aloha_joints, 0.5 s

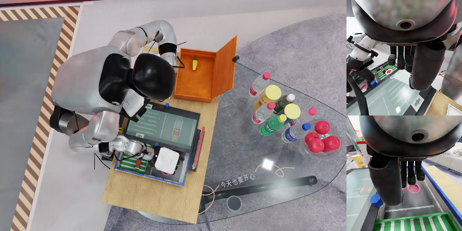R joints -10 -15 -1 -39 -82 19 29, 193 -152 207, -5 21 -98, 99 -10 -7, 37, tips 6 86 207, -10 173 200, -14 78 131, -32 79 122, -52 87 115. L joints -77 58 -49 -34 53 -60 -15, 28 -2 290, -14 20 -97, 78 62 2, 50, tips -54 -83 192, -71 -184 184, -50 -79 119, -66 -79 108, -83 -83 96. Camera 234 -315 1457, -4 27 -96, 99 16 0
[-1.342, 1.017, -0.864, -0.600, 0.921, -1.048, -0.264, 0.47, -0.054, -0.083, 0.192, -0.071, -0.184, 0.184, -0.050, -0.079, 0.119, -0.066, -0.079, 0.108, -0.083, -0.083, 0.096, -0.173, -0.269, -0.018, -0.685, -1.434, 0.339, 0.506, 0.35, 0.006, 0.086, 0.207, -0.010, 0.173, 0.200, -0.014, 0.078, 0.131, -0.032, 0.079, 0.122, -0.052, 0.087, 0.115]

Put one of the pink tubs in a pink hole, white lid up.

[-1.342, 1.017, -0.864, -0.600, 0.921, -1.048, -0.264, 0.54, -0.054, -0.084, 0.192, -0.071, -0.184, 0.185, -0.050, -0.079, 0.119, -0.066, -0.079, 0.108, -0.083, -0.083, 0.096, -0.185, -0.262, -0.014, -0.650, -1.427, 0.331, 0.448, 0.00, 0.006, 0.085, 0.207, -0.010, 0.173, 0.200, -0.014, 0.078, 0.131, -0.032, 0.079, 0.122, -0.051, 0.087, 0.115]
